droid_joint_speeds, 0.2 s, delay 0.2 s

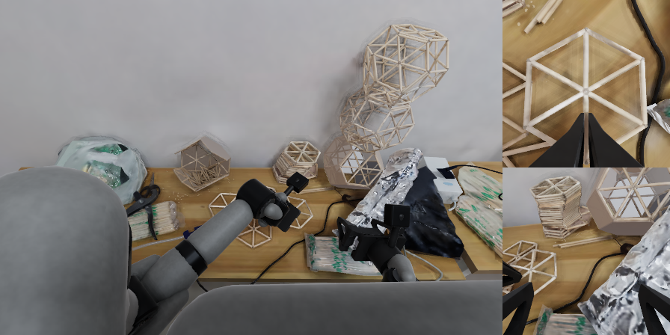R joints 56 55 11 -149 43 4 18, 376 -200 138, 93 12 -35, 5 -98 -20, 89. L joints -4 19 -43 -110 9 62 -5, 456 -47 53, 36 -41 -84, -74 -67 2, 3. Torso joints 628. Base. Camera 63 63 658, 69 -1 -72, -2 -100 0

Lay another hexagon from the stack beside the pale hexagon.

[0.00, -0.01, 0.00, 0.00, 0.00, 0.00, 0.00, 0.01, 0.01, 0.00, 0.00, 0.08, -0.04, -0.08, -0.01, 1.00, 0.000, 0.000, 0.000, 0.00]
